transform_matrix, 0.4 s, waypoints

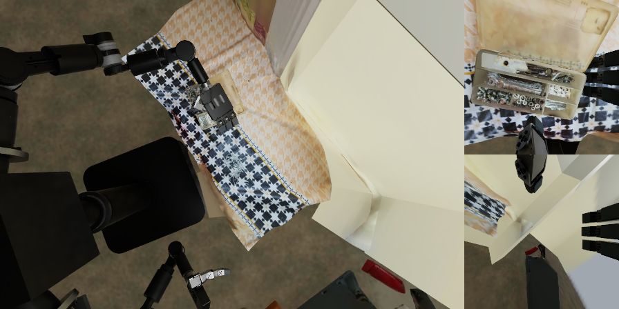R 344 -468 196, 92 0 -39, -1 100 -3, 114, tips -112 -40 144, -161 -174 131, -136 -196 131, -109 -214 123. L 495 225 55, -31 33 -89, 71 -54 -45, 114, tips -111 42 144, -160 173 129, -133 192 126, -105 209 118. Camera 519 -35 1200, 2 4 -100, 93 -37 0
right matrix: -0.385 -0.008 0.923 0.344 -0.030 1.000 -0.004 -0.468 -0.922 -0.029 -0.385 0.196; gripper: 0.114; thumb: -0.112 -0.040 0.144; index: -0.161 -0.174 0.131; middle: -0.136 -0.196 0.131; ring: -0.109 -0.214 0.123
left matrix: 0.632 0.708 -0.315 0.495 0.773 -0.542 0.331 0.225 0.064 -0.452 -0.890 0.055; gripper: 0.114; thumb: -0.111 0.042 0.144; index: -0.160 0.173 0.129; middle: -0.133 0.192 0.126; ring: -0.105 0.209 0.118

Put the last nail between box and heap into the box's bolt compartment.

right matrix: -0.386 -0.008 0.923 0.344 -0.032 0.999 -0.005 -0.468 -0.922 -0.031 -0.386 0.196; index: -0.161 -0.173 0.131; middle: -0.136 -0.195 0.131
left matrix: 0.598 0.728 -0.335 0.489 0.799 -0.507 0.324 0.216 0.066 -0.461 -0.885 0.054; thumb: -0.111 0.043 0.144
